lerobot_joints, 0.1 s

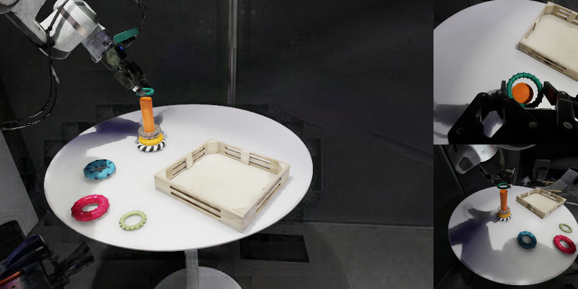R joints 28 44 17 -76 -55 108 -67, 664 353 217, 42 -49 -77, -75 -66 1, 65. Camera 179 -485 531, 61 62 -49, 71 -70 0
{"j1.pos": 27.6, "j2.pos": 44.1, "j3.pos": 17.2, "j4.pos": -75.7, "j5.pos": -54.8, "j6.pos": 108.5, "j7.pos": -67.3, "grip.pos": 74}

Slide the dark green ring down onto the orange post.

{"j1.pos": 27.6, "j2.pos": 45.0, "j3.pos": 17.0, "j4.pos": -76.6, "j5.pos": -55.4, "j6.pos": 109.9, "j7.pos": -65.9, "grip.pos": 28}
